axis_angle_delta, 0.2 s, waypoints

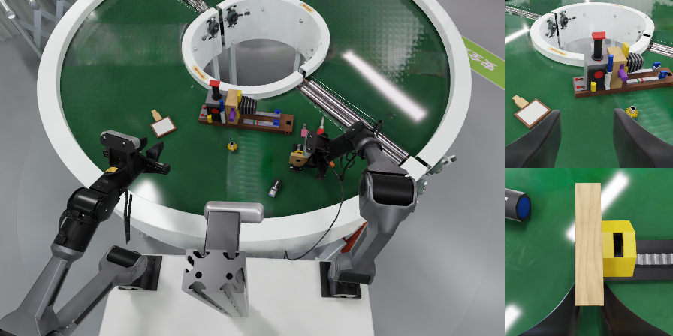R 344 -208 53, 7 49 -87, 99 -14 0, 12. L 253 224 281, 89 -25 -38, -27 -96 1, 40. Camera -145 -39 921, 47 1 -88, 4 -100 1

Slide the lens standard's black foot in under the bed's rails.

right position: 0.0 -0.1 0.9; rotation: -0.02 -0.97 -0.23 0.3; gripper: 0.0
left position: 0.0 0.0 0.0; gripper: 4.1
